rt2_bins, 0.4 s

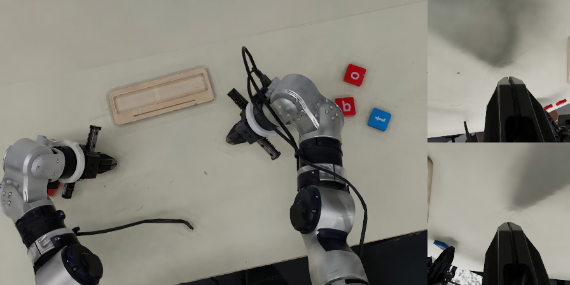R 348 -83 26, -1 50 -87, -78 -55 -31, 0. L 351 121 25, 8 -53 -84, 84 -41 35, 0. Camera 108 0 1013, 24 -5 -97, -21 -98 0

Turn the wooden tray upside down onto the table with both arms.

0 137 131 130 127 147 92 124 137 124 131 125 147 159 123
